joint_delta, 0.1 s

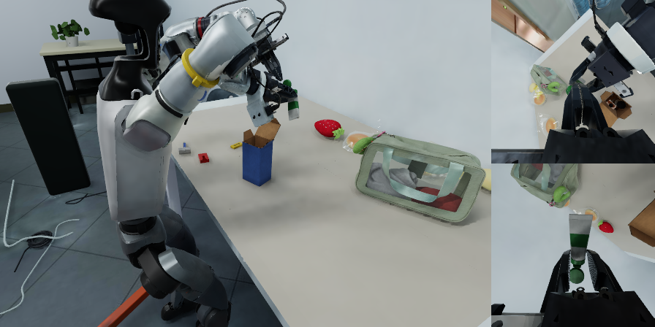R joints -148 -57 117 -30 -46 -18 61, 346 -62 265, 91 -1 -41, -24 81 -54, 24. L joints -125 51 -89 22 -64 4 -62, 326 -41 313, 8 -77 -64, -82 31 -48, 0. Camera -60 -638 483, 38 77 -50, 90 -45 0

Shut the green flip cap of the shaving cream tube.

R500500500500500500500497 L525472496563512468488500
